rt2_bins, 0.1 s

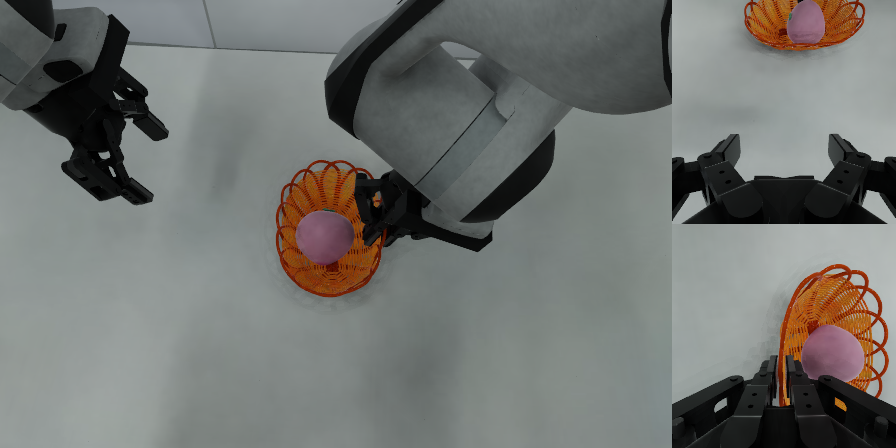R 435 -14 46, 1 40 -92, 1 92 40, 8. L 464 241 106, 3 -49 -87, -100 -1 -3, 78. Camera -36 -6 772, 55 5 -83, 9 -100 0

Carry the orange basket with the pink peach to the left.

0 131 150 129 128 128 128 255 128 128 128 128 128 128 19
